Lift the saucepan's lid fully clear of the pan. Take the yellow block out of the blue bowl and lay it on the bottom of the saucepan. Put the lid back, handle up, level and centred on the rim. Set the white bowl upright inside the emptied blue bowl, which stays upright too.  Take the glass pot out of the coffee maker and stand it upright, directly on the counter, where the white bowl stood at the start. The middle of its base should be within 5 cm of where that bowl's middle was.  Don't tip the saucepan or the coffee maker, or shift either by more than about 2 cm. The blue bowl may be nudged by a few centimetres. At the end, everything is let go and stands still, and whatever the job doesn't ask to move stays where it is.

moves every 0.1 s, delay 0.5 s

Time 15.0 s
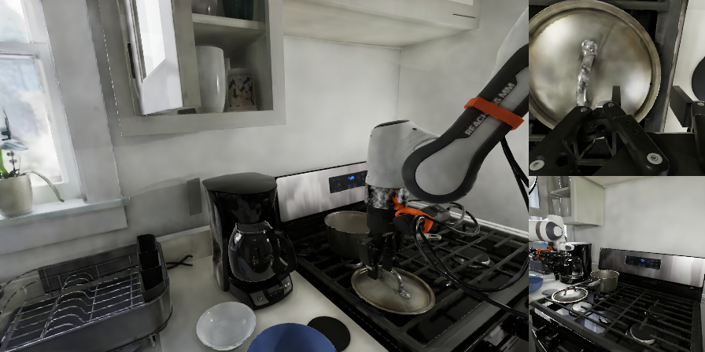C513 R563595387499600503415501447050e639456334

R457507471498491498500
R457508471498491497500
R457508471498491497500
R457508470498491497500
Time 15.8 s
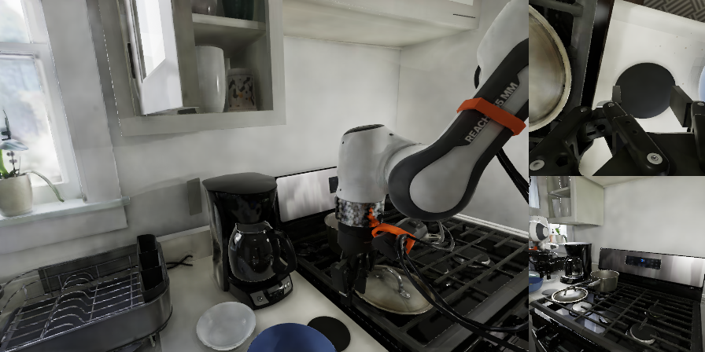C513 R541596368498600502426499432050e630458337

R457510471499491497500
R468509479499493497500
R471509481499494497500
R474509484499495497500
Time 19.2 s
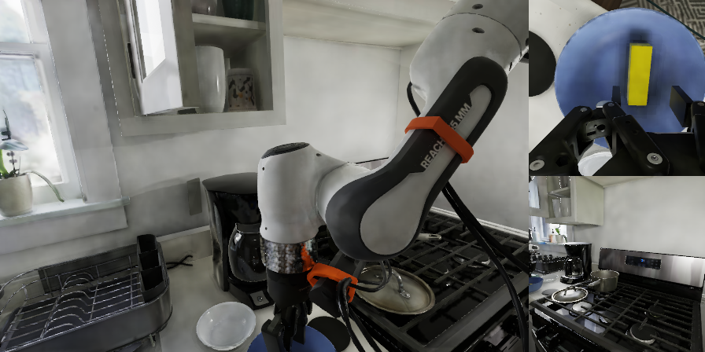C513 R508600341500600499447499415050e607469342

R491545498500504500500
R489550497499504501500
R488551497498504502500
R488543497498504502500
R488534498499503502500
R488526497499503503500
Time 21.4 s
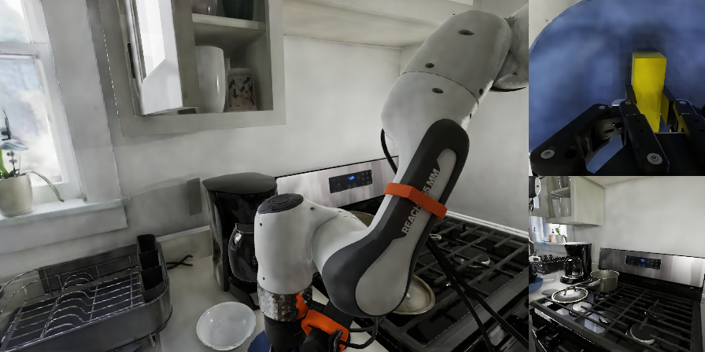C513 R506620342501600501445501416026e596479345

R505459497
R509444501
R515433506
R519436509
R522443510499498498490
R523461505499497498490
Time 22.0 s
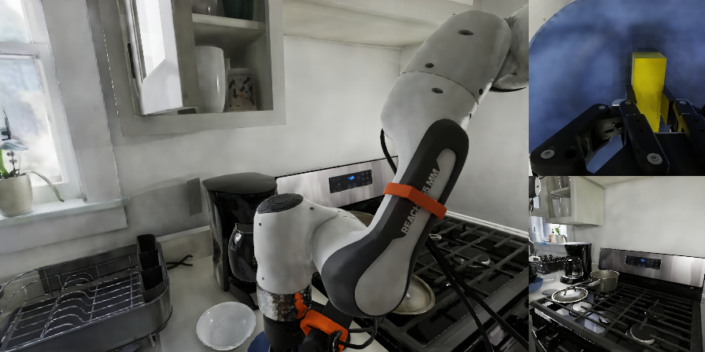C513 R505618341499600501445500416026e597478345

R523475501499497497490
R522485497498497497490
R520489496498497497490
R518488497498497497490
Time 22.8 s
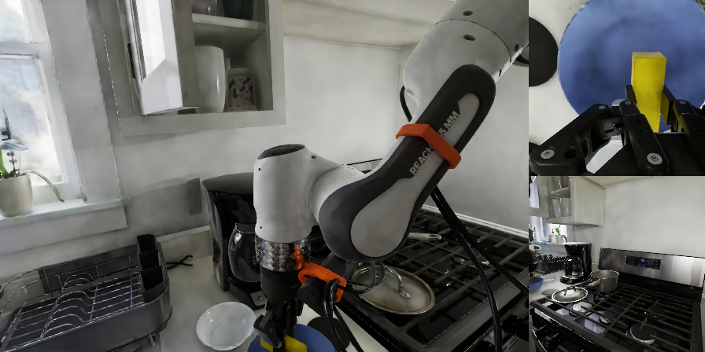C513 R505601345498600502443500418026e606470343

R503497499
hold
R498503500
R497503500
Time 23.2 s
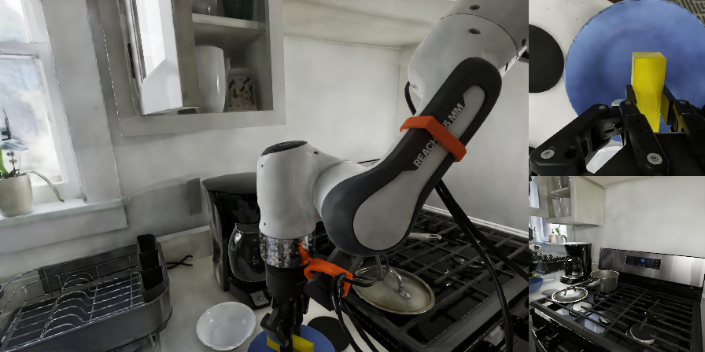C513 R508599344500600500445500417026e607469342

R497503500
R497502500
R497502500
R497502500
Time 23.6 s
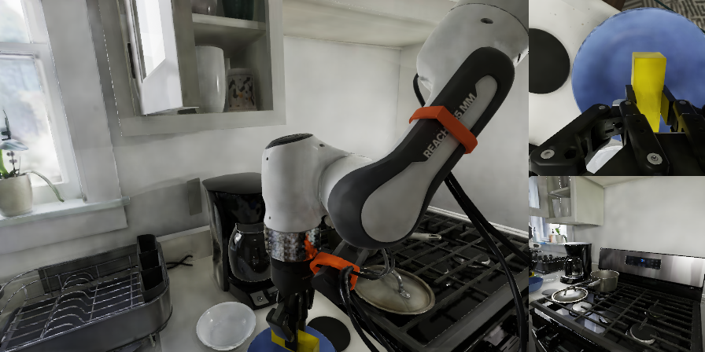C513 R510597344500600501445501416026e610467341

R497502500
R497502500
R496502500
R496501501
R496501501
R497500501
R498500501
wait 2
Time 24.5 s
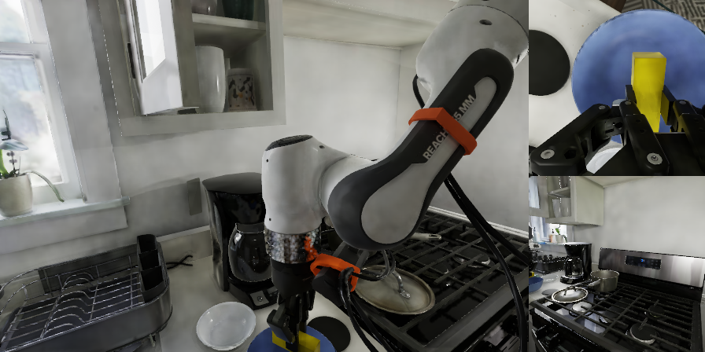C513 R510598344501600500445501416026e609468342

hold
hold
R505498510500502500490
R511496520500504500490
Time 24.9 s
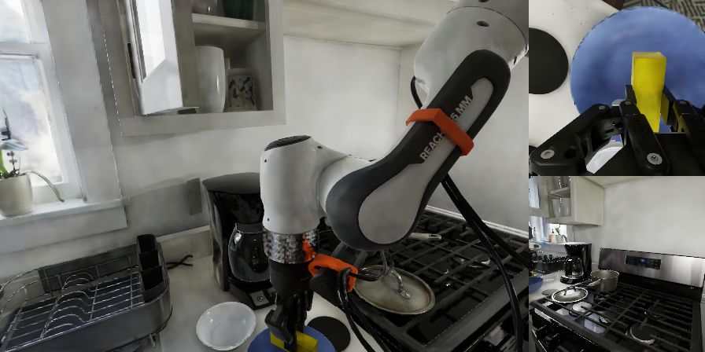C513 R509598344500600500445500416026e609468342

R518493531500507500490
R523490537500509500490
R528486539500509500490
R532484538500509500490
R534483537501508500490
R535483536501508500490
R536483535501508500490
R536484534500508500490
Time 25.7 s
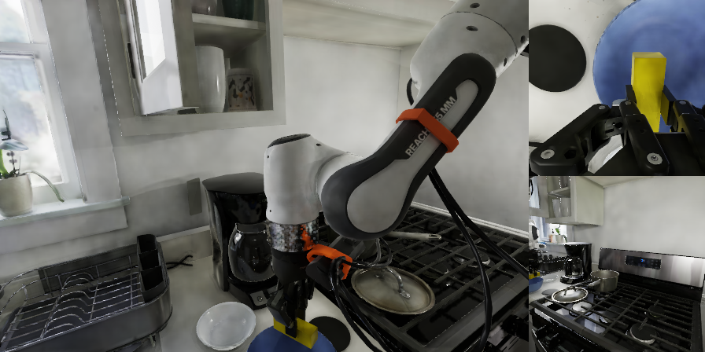C513 R511597355500600499438500422026e611467344

R535484534500508500490
R535484534500508499490
R535484534500508499490
R535484533500508499490
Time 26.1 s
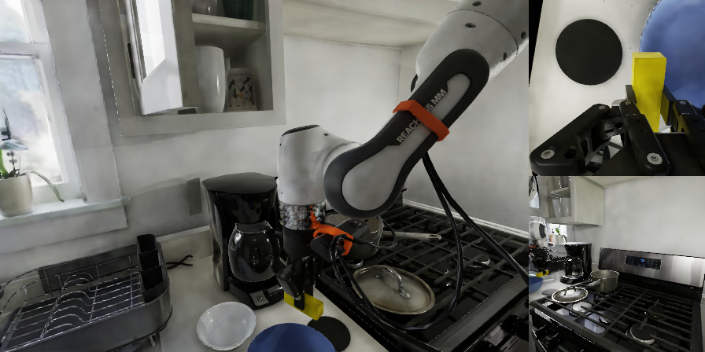C513 R518594368500600500430500429026e616465345

R535485533500508499490
R535485532499508498490
R535485531499508498490
R534485531499507498490
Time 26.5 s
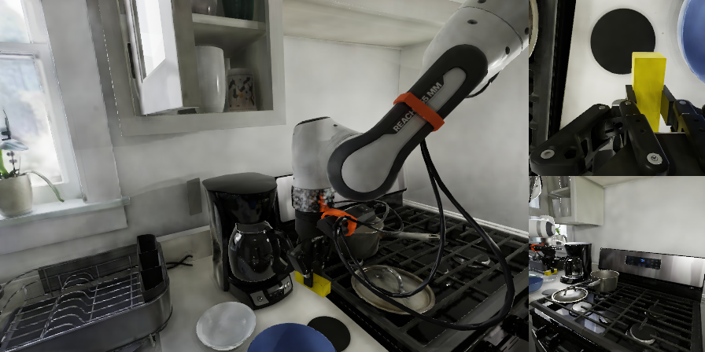C513 R523591379499600500424499435026e620463346

R533485532499507499490
R532486532499506499490
R531486532499506499490
R531487532499505499490
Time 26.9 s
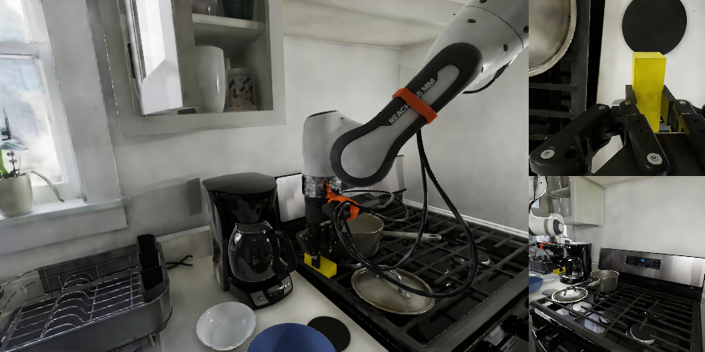C513 R530588392499600501418499443026e623462346

R529487532498505499490
R528488533498504499490
R527488533498503499490
R527490534498503499490
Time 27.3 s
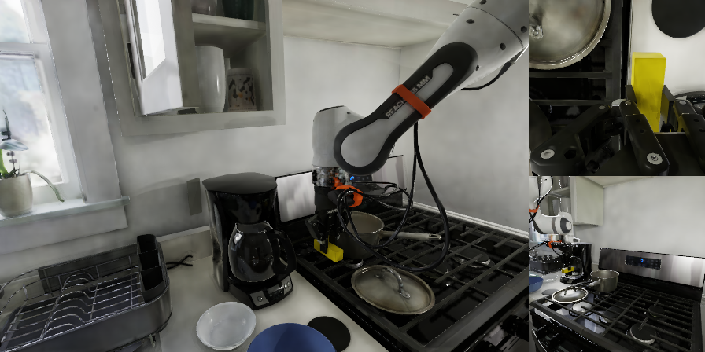C513 R539586406499600501413500452026e626461348

R526492534498502499490
R525494535
R524497535498500499490
R523499536
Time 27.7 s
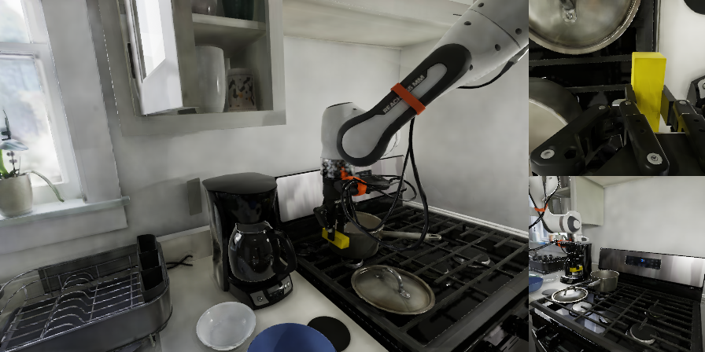C513 R546583418499600501410500457026e628461350

R522501536497500498490
R522501537497499498490
R521501537497499499490
R521501538497498499490
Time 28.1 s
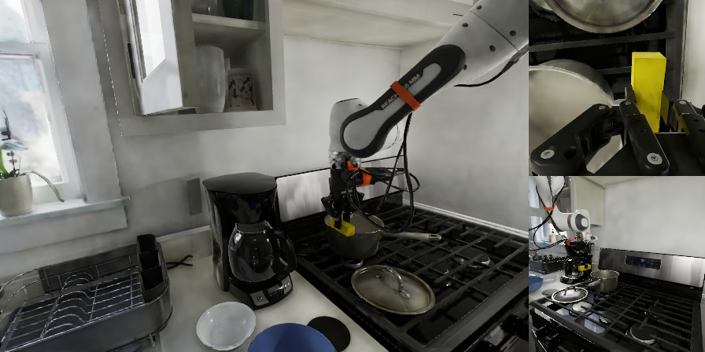C513 R553581428499600502408500460026e629462352

R521505537497498499490
R520510536
R515522528
R511533521
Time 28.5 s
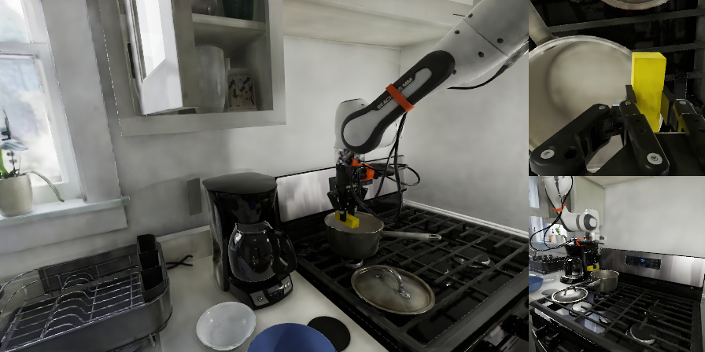C513 R561581442500600502408500461026e629464357

R505542512
R499545507
R497534504
R496530502
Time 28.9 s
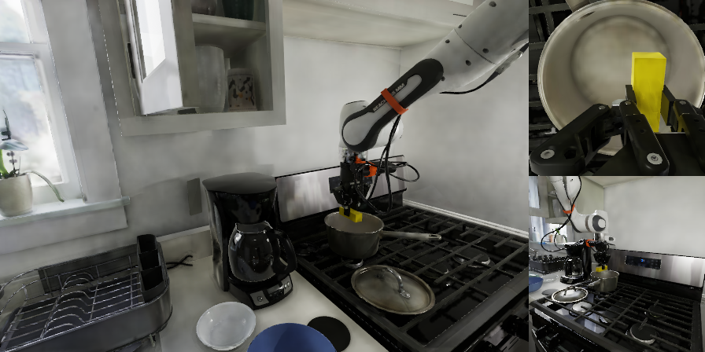C513 R568583454500600502408500461026e628467363

R497524502
R497522502
R498518502
R498517501
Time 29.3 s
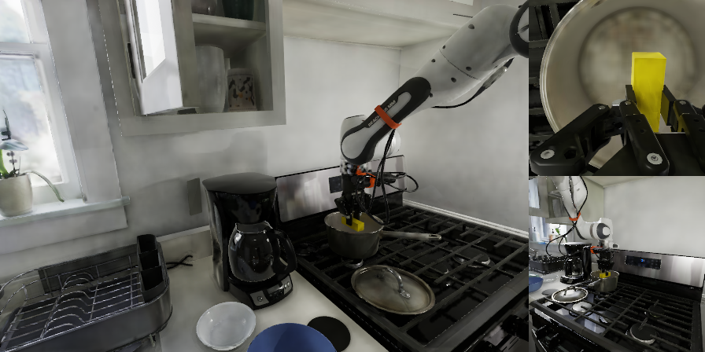C513 R570596456501600499408501460026e625471369

R498514501
R498512501
R498510501
R498510501
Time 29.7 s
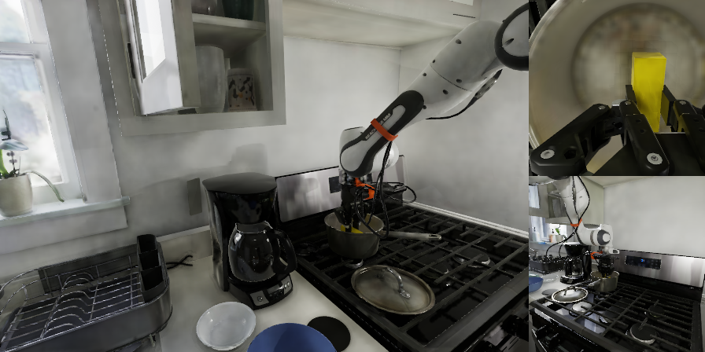C513 R569603456501600499408501460026e623474372

R498510501
R498510501
R499508501
R499505501501499501521
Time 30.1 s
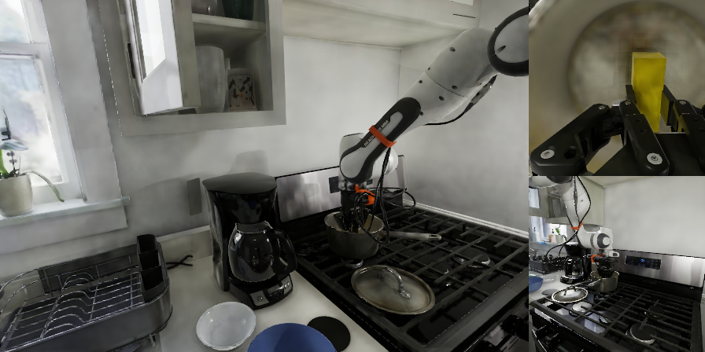C513 R569606456501600499408501460026e622475374

R499503501501499501521
R499501500501499501521
R499501500500499501515
R500501499500499501506
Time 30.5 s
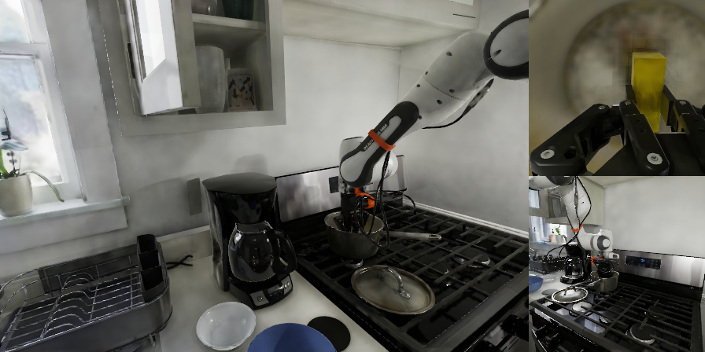C513 R569609456501600499408501460026e622477375

hold
hold
hold
hold
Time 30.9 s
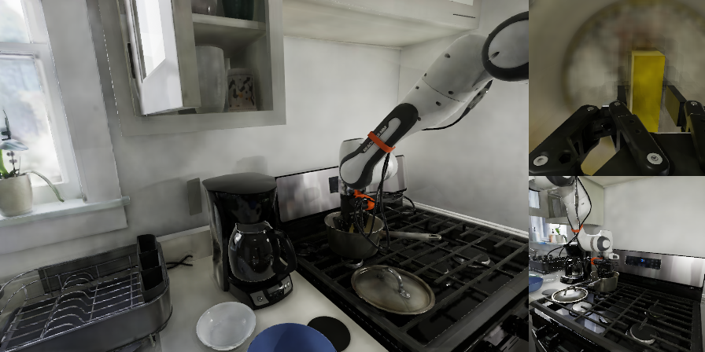C513 R569610457501600500408500460048e621477375

hold
hold
hold
hold
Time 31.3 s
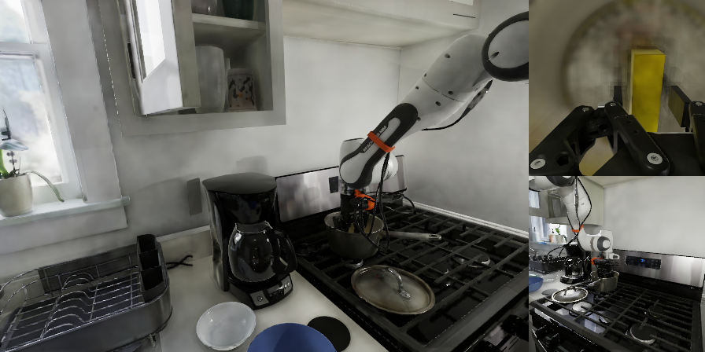C513 R569610457500600500408500460048e621477375

hold
hold
hold
hold
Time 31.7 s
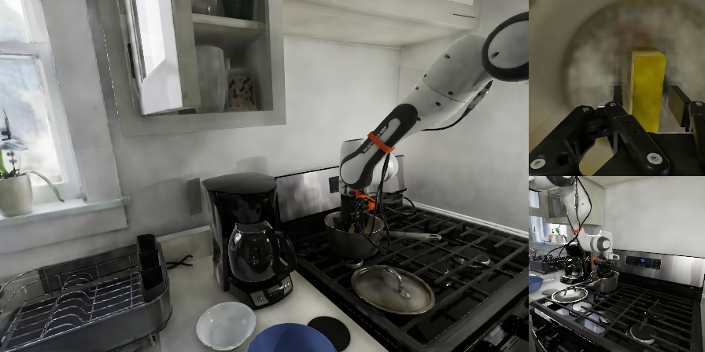C513 R569611457500600500409500459048e622477375

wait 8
R500487500
R500476500
R500457499
R502443497
R503433495
R503429495
R504440486498500498507
R504453477498500498507
R506475466498500498506
